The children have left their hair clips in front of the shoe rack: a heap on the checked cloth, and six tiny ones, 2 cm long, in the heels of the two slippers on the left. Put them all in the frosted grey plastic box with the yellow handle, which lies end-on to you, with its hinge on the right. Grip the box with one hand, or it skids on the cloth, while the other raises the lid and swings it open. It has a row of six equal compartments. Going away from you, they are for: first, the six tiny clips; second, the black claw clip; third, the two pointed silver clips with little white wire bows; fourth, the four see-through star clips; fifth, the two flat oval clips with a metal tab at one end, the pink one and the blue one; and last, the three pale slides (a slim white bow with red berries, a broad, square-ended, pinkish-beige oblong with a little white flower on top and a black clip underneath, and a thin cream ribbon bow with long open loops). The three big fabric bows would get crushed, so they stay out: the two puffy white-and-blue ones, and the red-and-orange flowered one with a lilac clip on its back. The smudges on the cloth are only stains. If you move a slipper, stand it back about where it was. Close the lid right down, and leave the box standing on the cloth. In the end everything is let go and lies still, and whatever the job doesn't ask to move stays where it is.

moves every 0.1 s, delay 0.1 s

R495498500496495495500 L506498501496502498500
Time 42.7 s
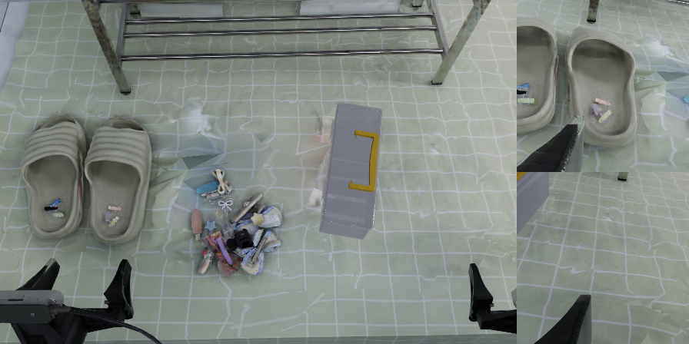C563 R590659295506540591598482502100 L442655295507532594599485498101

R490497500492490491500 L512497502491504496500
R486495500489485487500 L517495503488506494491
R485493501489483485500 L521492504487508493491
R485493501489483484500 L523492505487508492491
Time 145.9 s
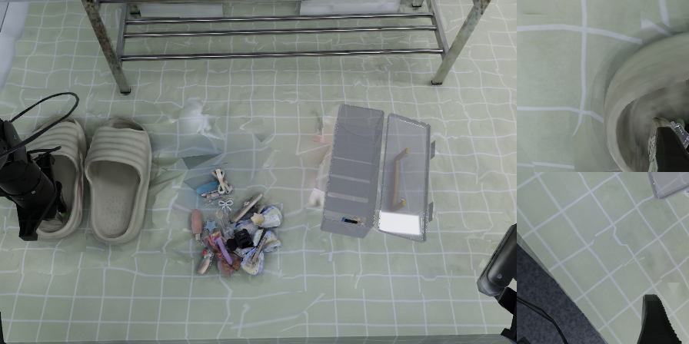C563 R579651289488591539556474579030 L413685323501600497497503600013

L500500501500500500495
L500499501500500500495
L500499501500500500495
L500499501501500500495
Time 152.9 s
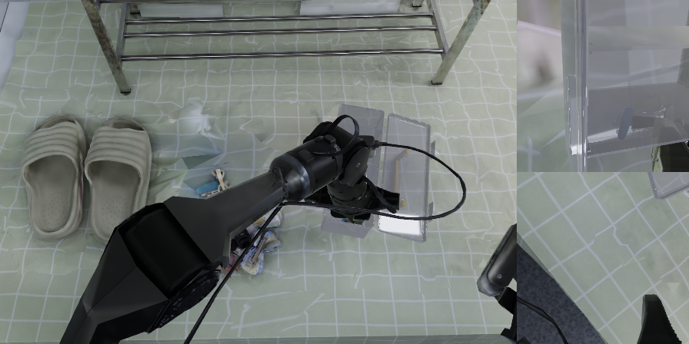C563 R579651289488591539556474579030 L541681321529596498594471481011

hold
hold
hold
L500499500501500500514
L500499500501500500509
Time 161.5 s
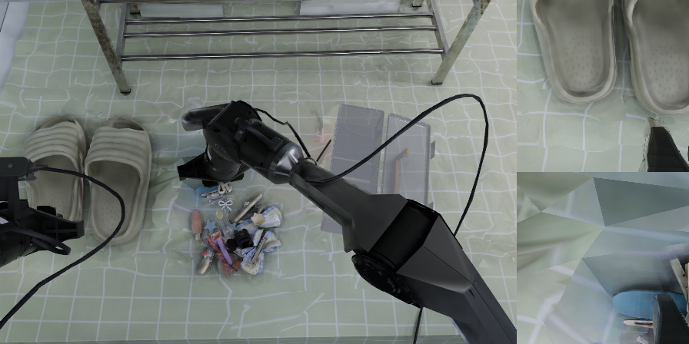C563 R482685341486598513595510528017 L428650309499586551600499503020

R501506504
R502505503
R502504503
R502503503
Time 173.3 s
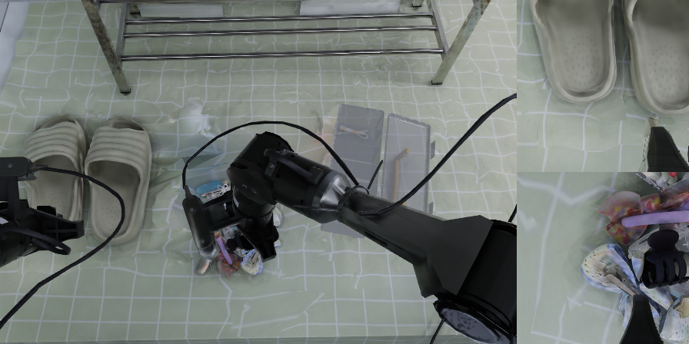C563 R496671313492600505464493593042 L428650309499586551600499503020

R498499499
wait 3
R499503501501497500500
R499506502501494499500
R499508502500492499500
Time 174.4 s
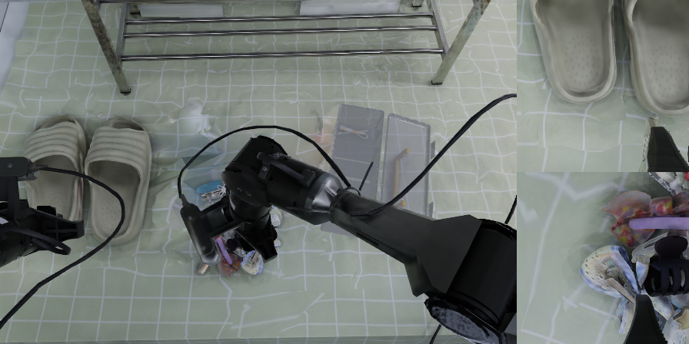C563 R495674313494600504454493589039 L428650309499586551600499503020

R500509502499496498500
R501509501
R502510501499499498500
R502510501
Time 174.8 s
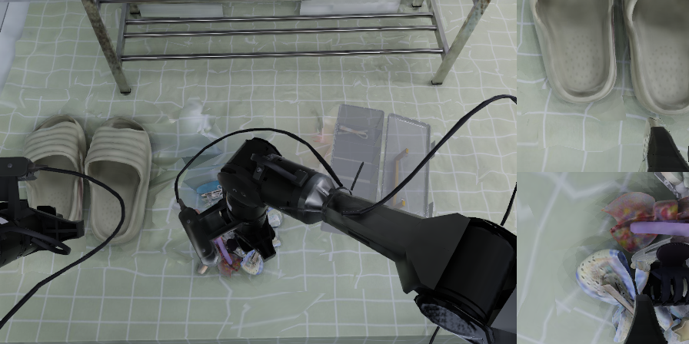C563 R494677313495600504451494587039 L428650309499586551600499503020

R502510501498499498500
R502509501
R502509501498499498500
R501507501
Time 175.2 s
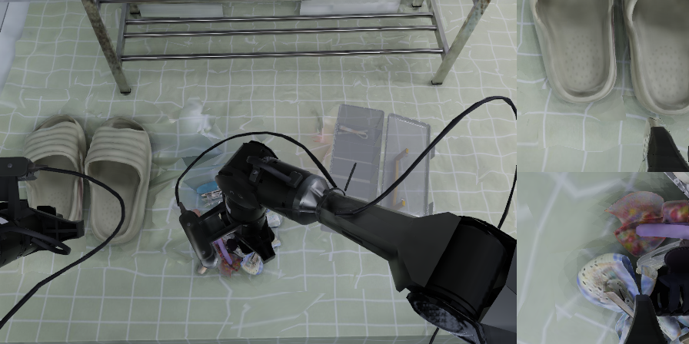C563 R494680313497600502451496587039 L428650309499586551600499503020

R501506501
R502504501
R502503501
R502502501
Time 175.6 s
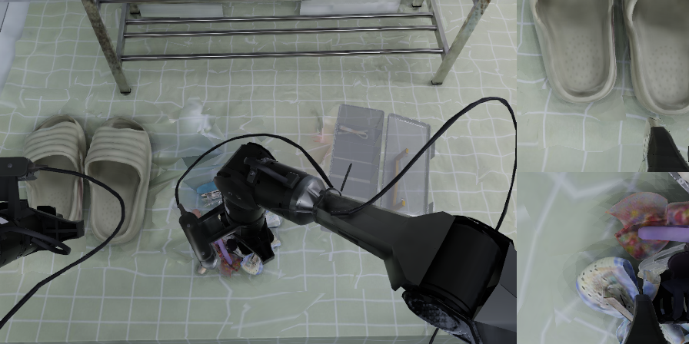C563 R494681313498600502451497587039 L428650309499586551600499503020

R502502500500500499495
R502502500499500499495
R502502500499500499492
R502502501500500500492
R501501501500500500492
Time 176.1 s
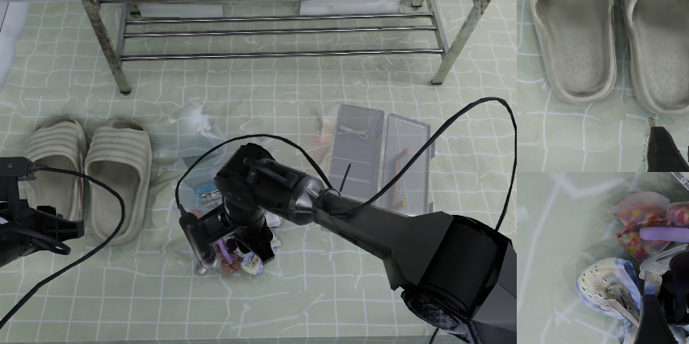C563 R494682313498600502450498587031 L428650309499586551600499503020

R500500500500500500492
R501500499500500500495
R501500500500500500495
R501500500500500500506
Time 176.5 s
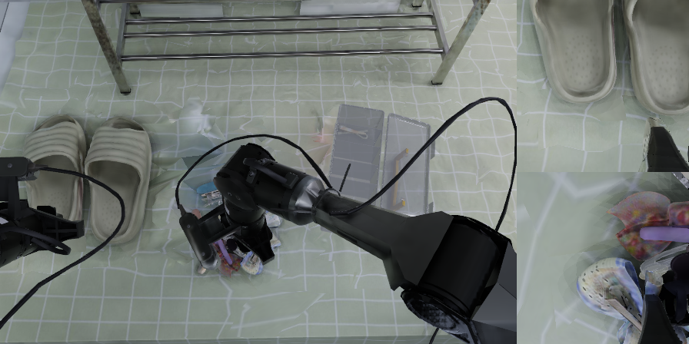C563 R494682313498600502450498587030 L428650309499586551600499503020

hold
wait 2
R500492500
R500484500501500502500
R500471501503500505500
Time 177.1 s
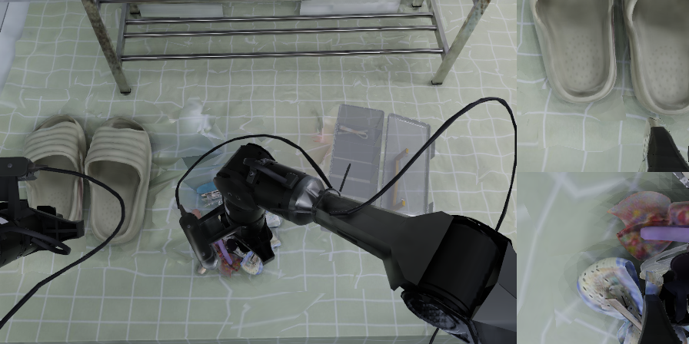C563 R495681313498600501450498587030 L428650309499586551600499503020

R501460502505501508500
R509458505506504508500
R515460508505507507500
R524467512503512505500
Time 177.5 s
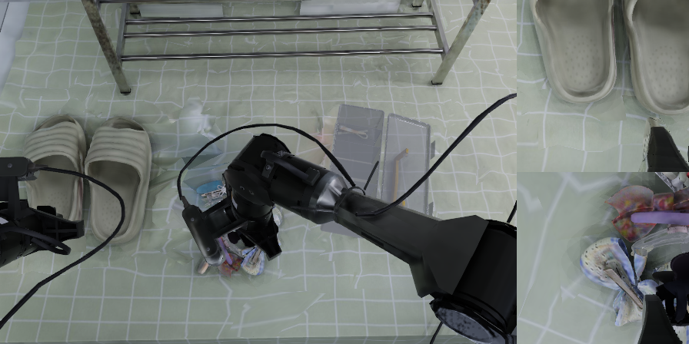C563 R496671313492600506451491587030 L428650309499586551600499503020

R528472515502515505500
R533479516501518503500
R535483516500519503500
R536488517499521502500
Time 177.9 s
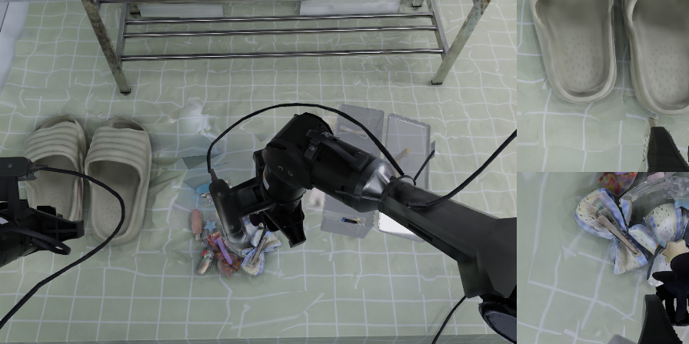C563 R506663317490599509465488593030 L428650309499586551600499503020

R537491517499522502500
R537494517499523501500
R537495516499522501500
R537497516499521500500
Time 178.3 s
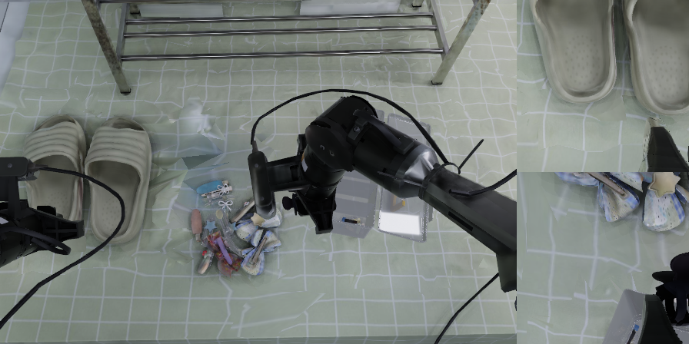C563 R519661322493599508487491599030 L428650309499586551600499503020

R537498516498519500500
R524498511499513501500
R523499509499510500500
R522500508499509500500
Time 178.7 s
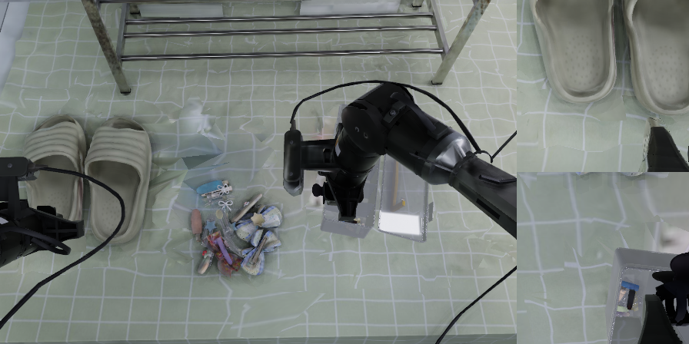C563 R530662326495600507505493600030 L428650309499586551600499503020

R522500508499509500500
R516499507500507500500
R512498505500506500500
R510498505500505501500
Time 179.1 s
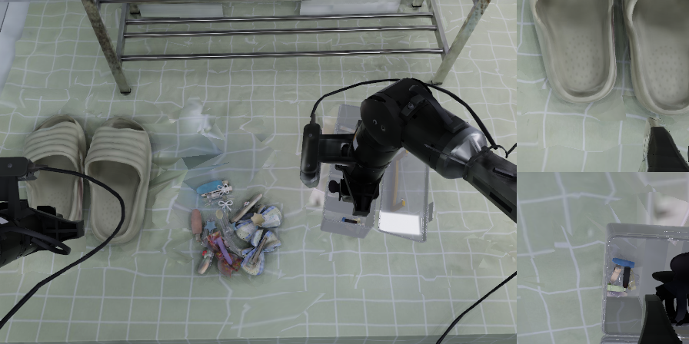C563 R536663327497600506511495599030 L428650309499586551600499503020

R511498505500505501500
R511498505500504500500
R509498504500504500500
R508498503500503501500
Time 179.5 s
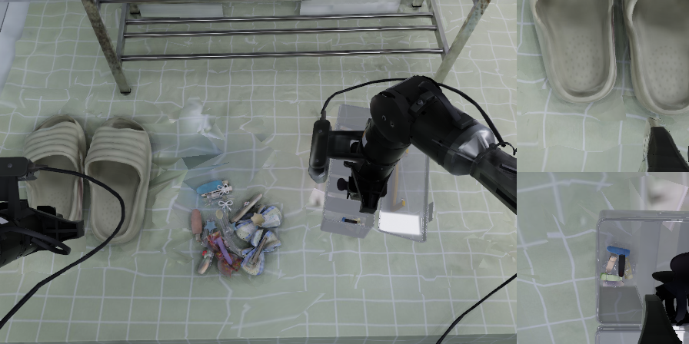C563 R539664328498600505515495599030 L428650309499586551600499503020

R509499503499503501500
R508498503
R504497503
R501497502
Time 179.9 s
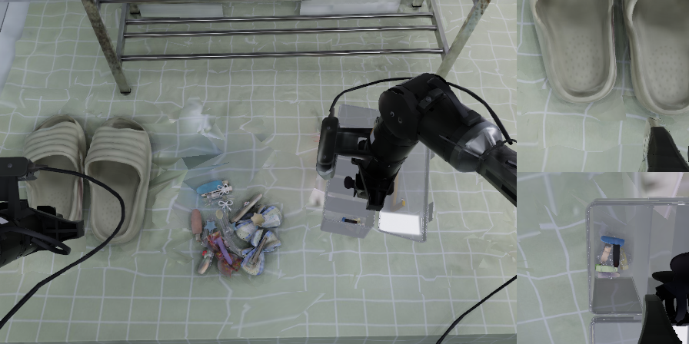C563 R542664329498600504518496598030 L428650309499586551600499503020

R500497501
R499497501
R499497501
R499497501
R499497501
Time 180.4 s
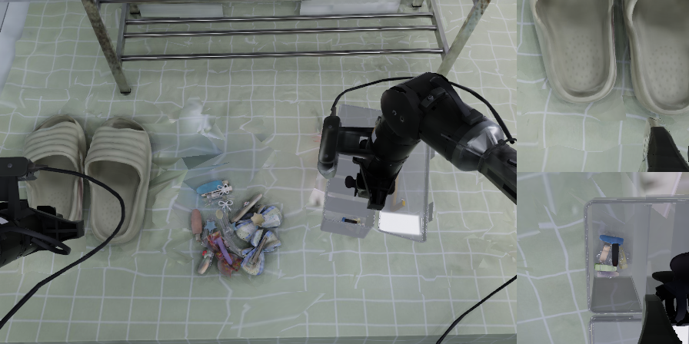C563 R543664329498600504518496598030 L428650309499586551600499503020

R499497501
R500498501
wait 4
R499509501498501498500
R499518503496501497500
R499526503494501496500
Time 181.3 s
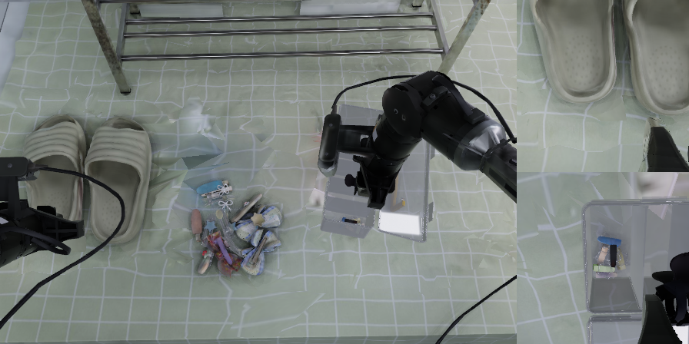C563 R542664330497600504518496598030 L428650309499586551600499503020

R500532501492500495500
R501526500494501496500
R501518500497501497500
R501510500
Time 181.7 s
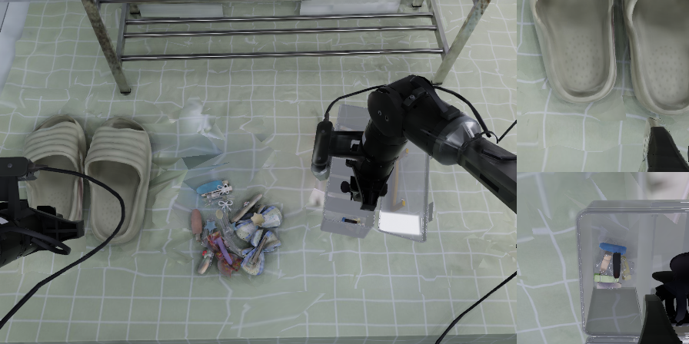C563 R542671330501600498518502598030 L428650309499586551600499503020

R501508500
R501507500499500499514
R501507500499500499506
R501507499
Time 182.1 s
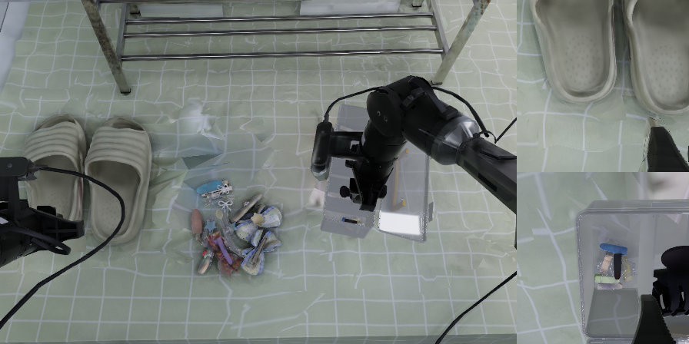C563 R542671330501600498519502598036 L428650309499586551600499503020

R501506500
R501505500
R501504499
R501502499
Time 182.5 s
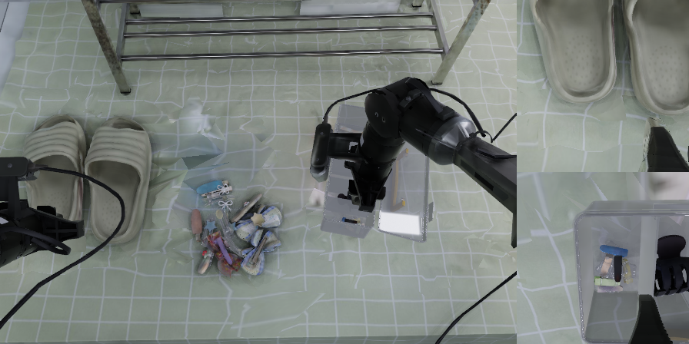C563 R542673330501600497519503598036 L428650309499586551600499503020

R494493501501504500500
R486484503503509501500
R474484504504516502500
R464487504503520503500
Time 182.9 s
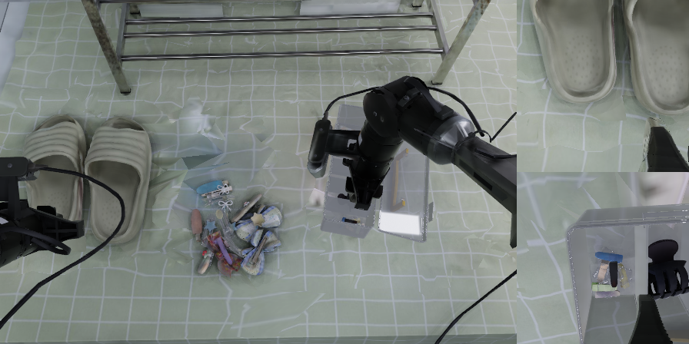C563 R540671332501600499526500597036 L428650309499586551600499503020

R459492501502523503500
R458495499501524503500
R458495497501525504495
R457494496501525504495
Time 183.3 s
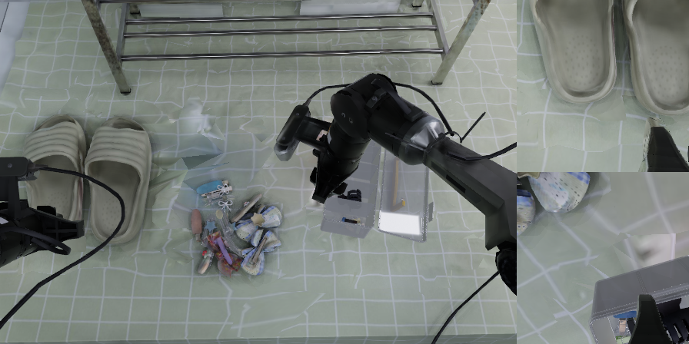C563 R527669333498600503549498587035 L428650309499586551600499503020

R457494495501525505500
R456494494501525505500
R456495492501525506500
R456495490500525506500
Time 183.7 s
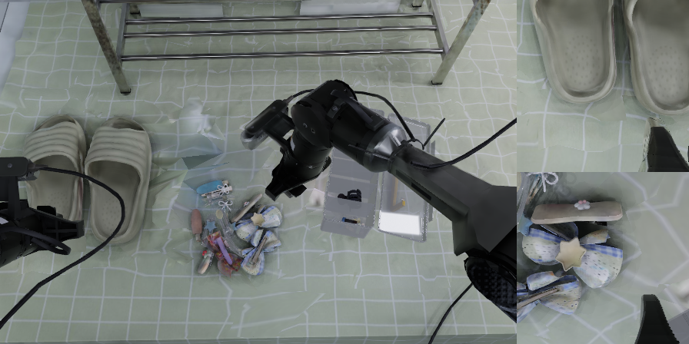C563 R513669332495600506572500570032 L428650309499586551600499503020

R457495488500524507500
R456494487499524507500
R457494486499523508495
R456494486499523508495
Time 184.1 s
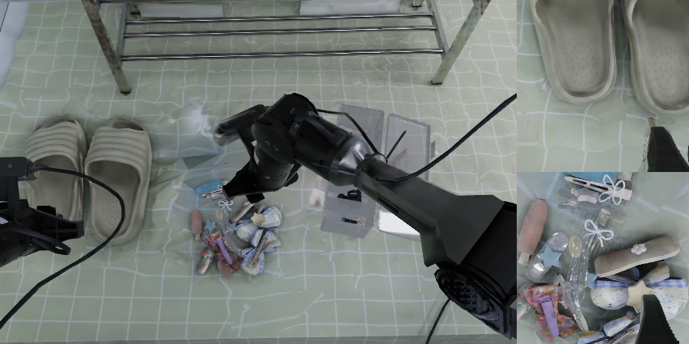C563 R500669328491599507588505547031 L428650309499586551600499503020

R457498485499521507500
R457501485499519507500
R471501489499512505500
R475504492500508504500
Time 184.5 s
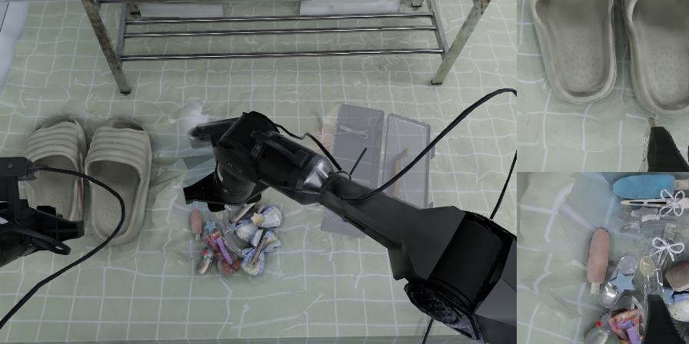C563 R487670323487599508596511526027 L428650309499586551600499503020

R476506494500506503500
R475506495500505503500
R481503495501503502500
R485503496
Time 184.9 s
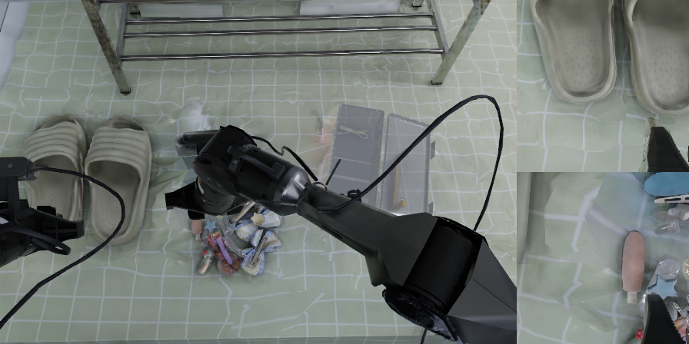C563 R480674321486599509598513518027 L428650309499586551600499503020

R488503497
R488503497
R488503497501500502500
R489502498
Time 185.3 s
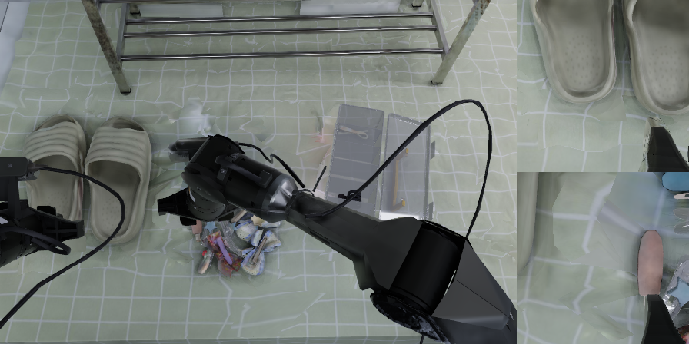C563 R477677320486599509598512517027 L428650309499586551600499503020

R489501499
R489500498
R489500498
R491498498
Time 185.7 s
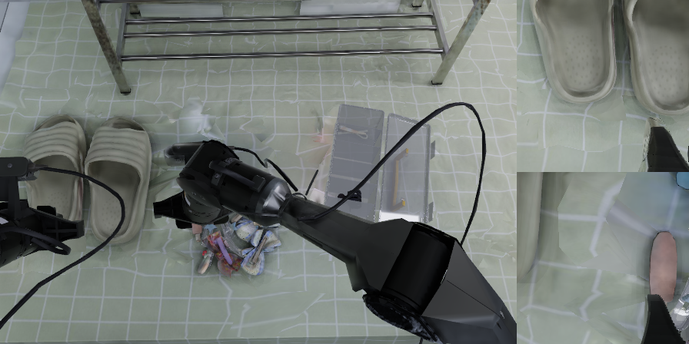C563 R476679320486599509598513516027 L428650309499586551600499503020

R493496499
R495495500
R495494500
R495494500
R495494500
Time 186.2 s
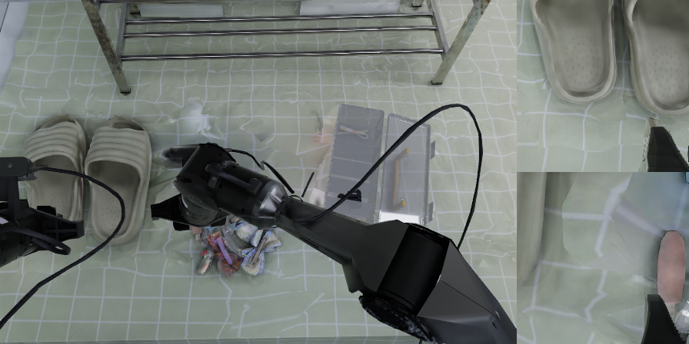C563 R475680319486599509598513516027 L428650309499586551600499503020

R496495499
R498498499
hold
hold
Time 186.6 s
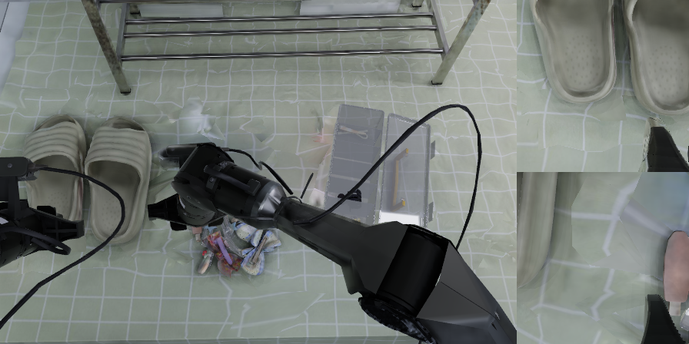C563 R473679319485598510598514517027 L428650309499586551600499503020

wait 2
R500501503
R499502505
R499503508
R500506509
R501507509
R503507508
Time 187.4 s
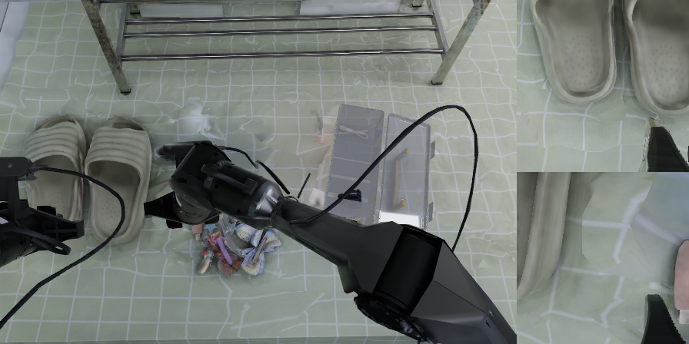C563 R471679320483598511597515517027 L428650309499586551600499503020

R504506508
R504507508
R504507509
R505508509499500499500
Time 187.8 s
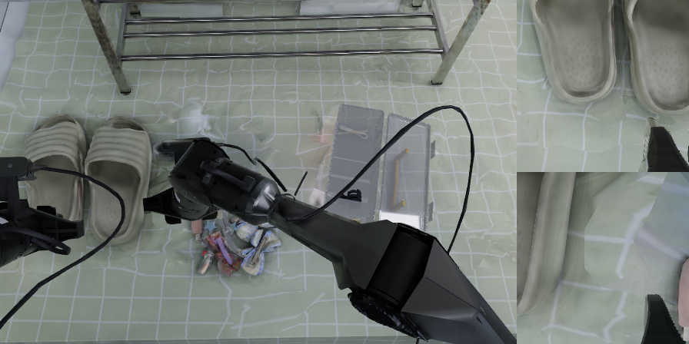C563 R471680323482598511597516517027 L428650309499586551600499503020

R505508509
R504507508
R503509506
R503510503498500498500
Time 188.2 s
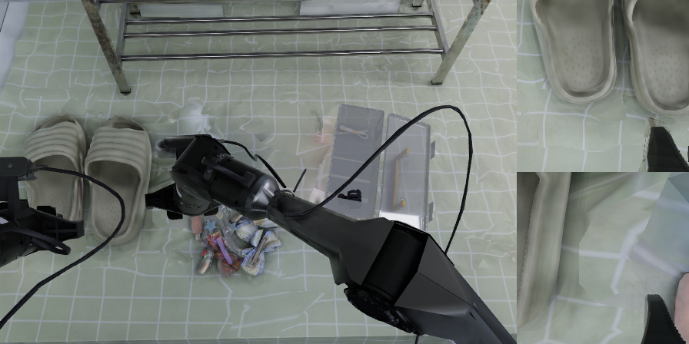C563 R471682325483598512597515517027 L428650309499586551600499503020

R503511502
R503512501
R505512501497500498500
R504512501497500498500
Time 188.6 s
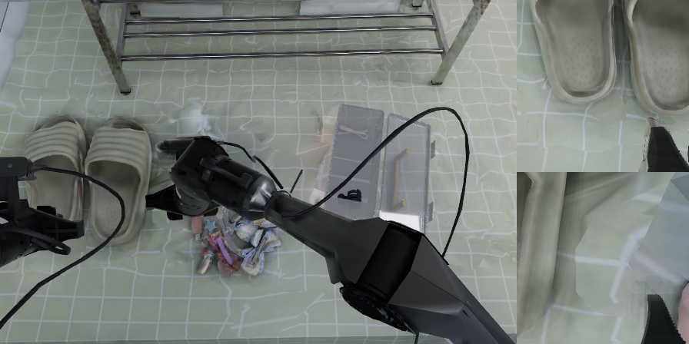C563 R471684326484598511597514517027 L428650309499586551600499503020

R504512501498500498500
R504511501
R504509501
R503509500
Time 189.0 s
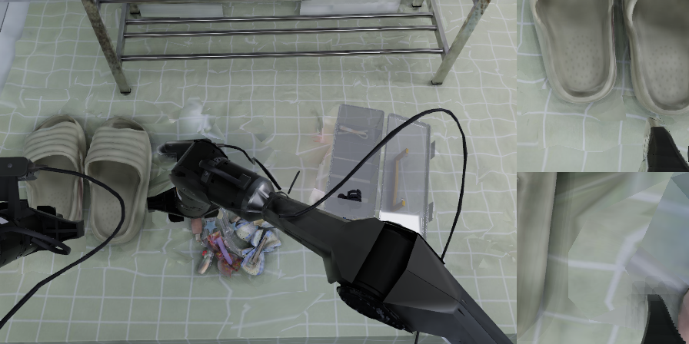C563 R471687326485598510598514517027 L428650309499586551600499503020

R504509500
R504508500
R504507500
R504507500498500499495
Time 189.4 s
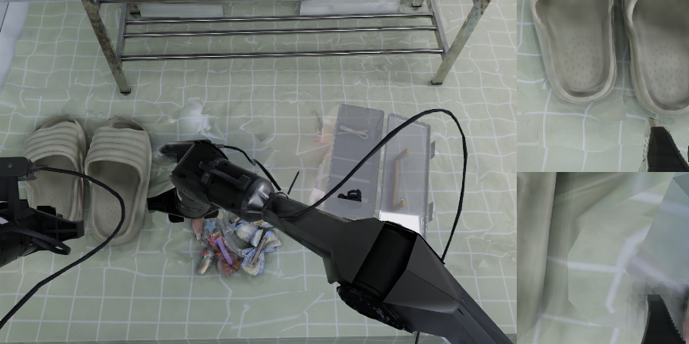C563 R471688326484598511598514517027 L428650309499586551600499503020

R504507500498500499495
R504507500498500499492
R504506500498500499492
R503506500498500499492
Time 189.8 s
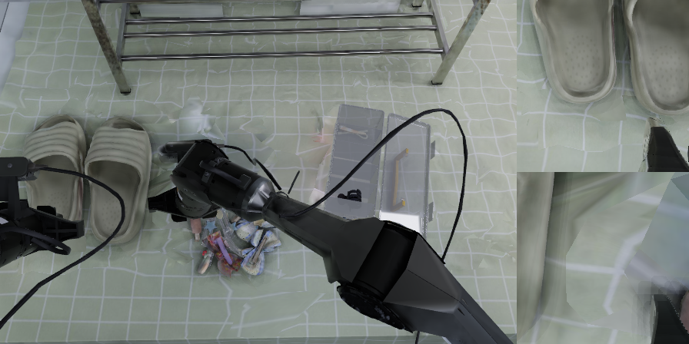C563 R471688326484598510598514517019 L428650309499586551600499503020

R502505499499500499492
R502505499499500499494
R502505498499500499495
R502505498499500498495
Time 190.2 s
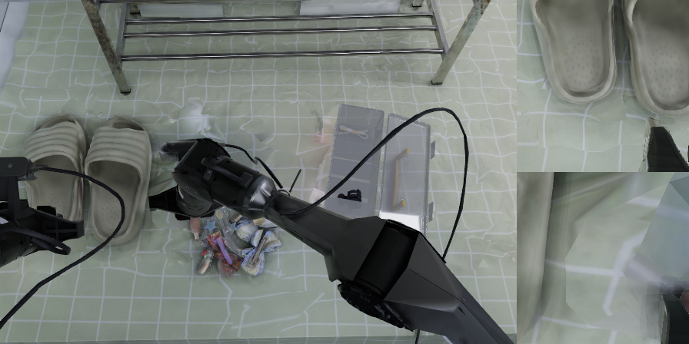C563 R471688326483598510597515517011 L428650309499586551600499503020

R503505498499500498495
R503506498499500498495
R504507498499500497495
R504505498
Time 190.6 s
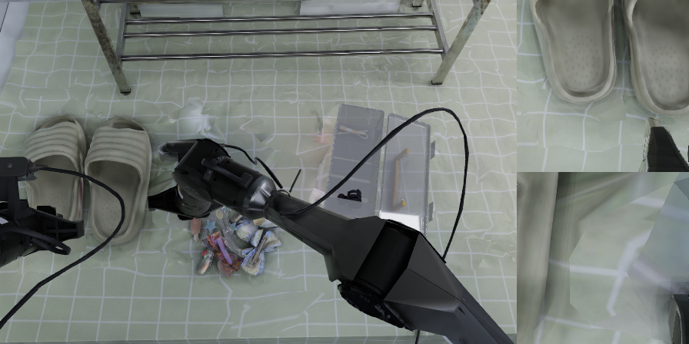C563 R471688326483598510597516517000 L428650309499586551600499503020

R504504498
R503504499
R500500500500500500506
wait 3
R502497498504503497514
R503493496509505494514
R506492496513509491521
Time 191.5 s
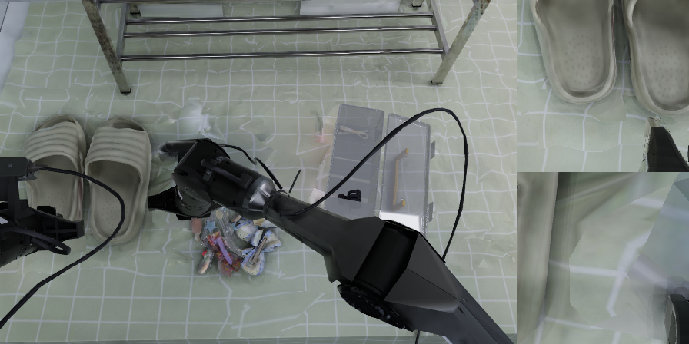C563 R471687326484598512598514516008 L428650309499586551600499503020

R507491494516510489514
R506492495511507492507
R504492497506504496500
R500491499
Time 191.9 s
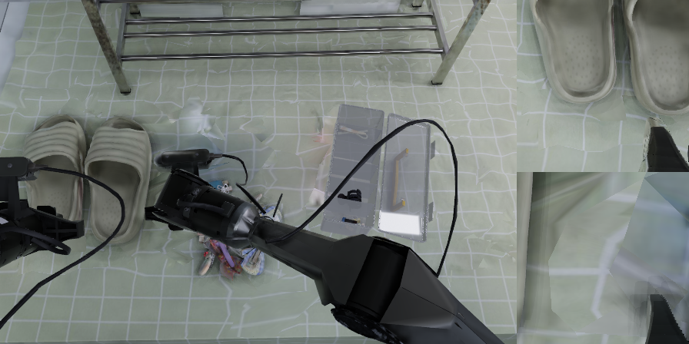C563 R473687325497596526600500510025 L428650309499586551600499503020

R498491499
R498491500
R498491500501501503500
R498492500
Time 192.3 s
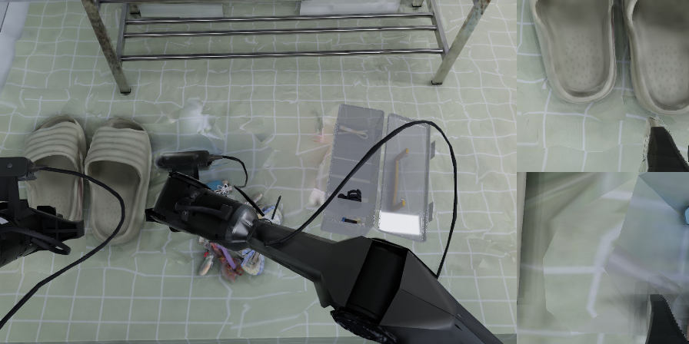C563 R473688325498596527600499509025 L428650309499586551600499503020

R497492500
R496492501
R496493501
R496493501
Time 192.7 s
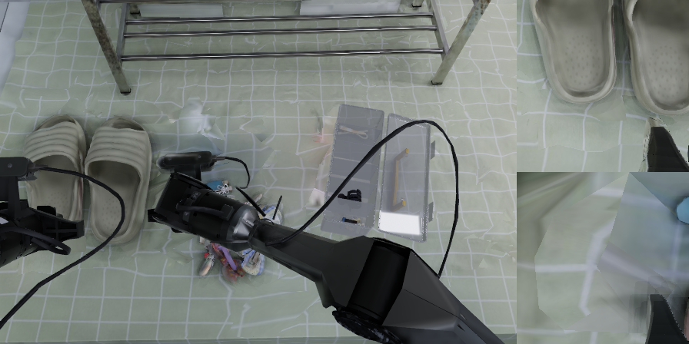C563 R474687324499596527600498508025 L428650309499586551600499503020

R496494501
R497496501
R498498501
R498499500
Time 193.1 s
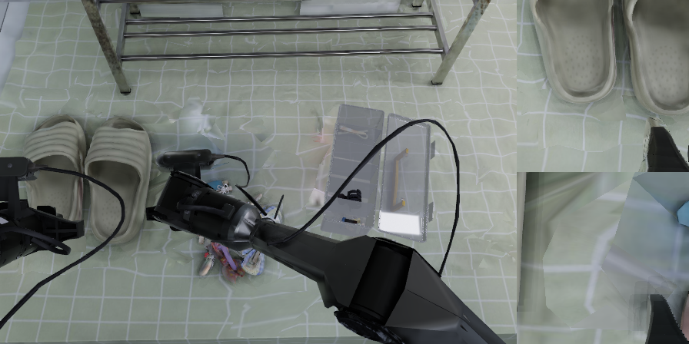C563 R474686324498596527600500508025 L428650309499586551600499503020

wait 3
R502488501500499502500
R505478501499499503500
R515478502495498503505
R521485503492496501505
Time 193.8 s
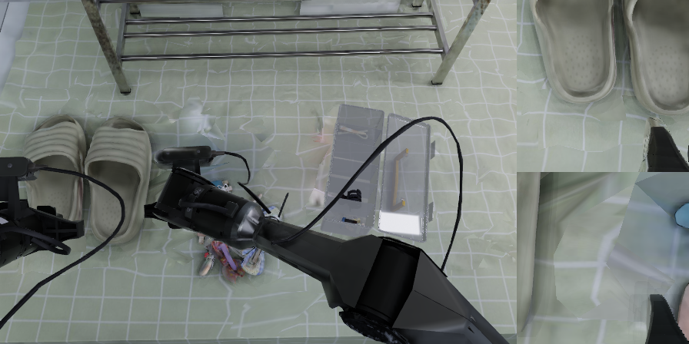C563 R473681324494596527600503509026 L428650309499586551600499503020

R526495505490496500500
R520501504492497499500
R517502502493497499505
R514500500494497500505
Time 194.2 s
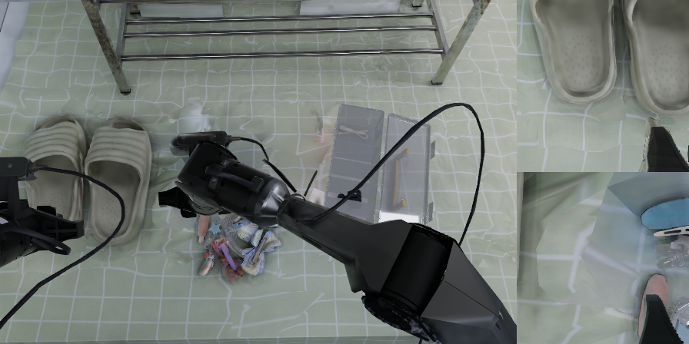C563 R479678326492598519599506512030 L428650309499586551600499503020

R514500499494497500500
R513499499494498500500
R513500501495498500500
R513500501495498500500
